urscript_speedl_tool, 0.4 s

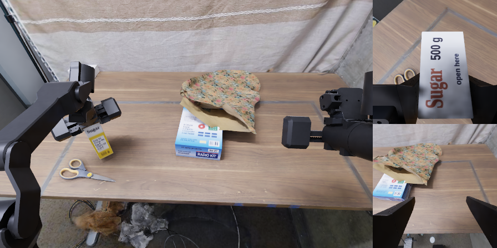R 280 344 302, 3 65 76, 100 2 -5, 86. L -318 460 437, -32 84 44, 82 1 57, 41. Camera 614, -1 73 69, 100 2 0

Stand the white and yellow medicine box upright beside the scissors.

speedl(in_tool([0.000, 0.000, 0.000, 0.00, 0.00, 0.00]), a=5) # right
rq_move(0) # right
speedl(in_tool([-0.030, 0.000, 0.041, -0.02, 0.01, 0.01]), a=5) # left
rq_move(148) # left
